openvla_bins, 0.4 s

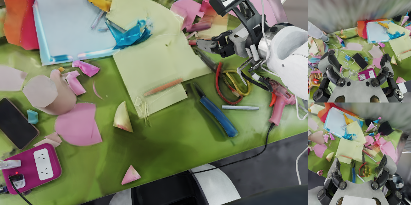R 137 -164 660, -49 -43 76, 77 -62 15, 117. L -401 -18 594, -3 -69 72, 100 -5 0, 120. Camera 872, 0 -19 -98

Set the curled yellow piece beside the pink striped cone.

108 146 137 116 131 71 241 128 128 128 128 128 128 255
